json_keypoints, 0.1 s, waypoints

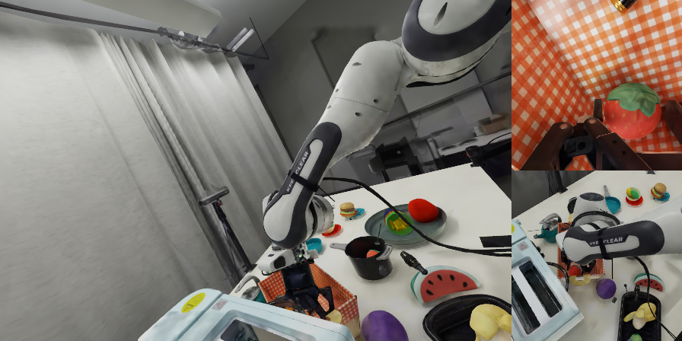R 675 142 33, -6 35 -93, -88 -46 -11, 61. Camera 343 449 469, 66 -75 -6, -69 -58 -44
{"arm": {"points": [683.0, 99.6, 145.0, 711.3, 160.2, 37.3, 639.5, 122.9, 28.3]}}

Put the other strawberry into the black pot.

{"arm": {"points": [685.3, 100.3, 142.7, 715.1, 158.4, 34.1, 643.5, 121.0, 24.8]}}
